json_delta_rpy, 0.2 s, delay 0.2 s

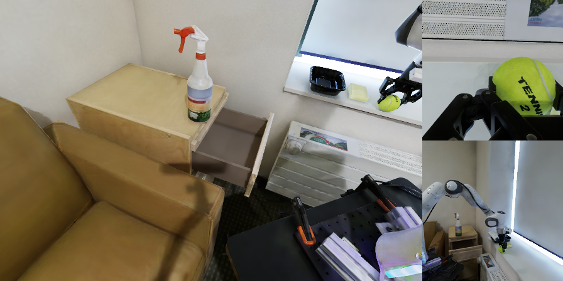R 444 -493 75, 11 0 -99, 64 76 7, 59. Camera 36 425 482, 67 -28 -69, -33 -94 7

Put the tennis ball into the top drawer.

{"arm": {"position": {"x": 0.2, "y": 0.1, "z": 21.2}, "grip": 0.22}}
